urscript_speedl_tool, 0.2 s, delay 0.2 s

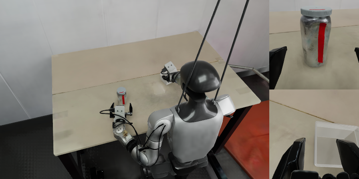R 193 860 896, -35 55 76, 84 -17 52, 40. L -68 870 676, 3 2 100, 100 -1 -3, 86. Camera 944, 0 74 67, 100 0 0

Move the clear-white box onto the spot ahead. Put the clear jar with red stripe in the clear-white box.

speedl(in_tool([-0.020, -0.007, 0.056, 0.00, 0.00, 0.00]), a=5) # right
rq_move(142) # right
speedl(in_tool([-0.008, -0.009, 0.099, 0.00, 0.00, 0.00]), a=5) # left
rq_move(0) # left
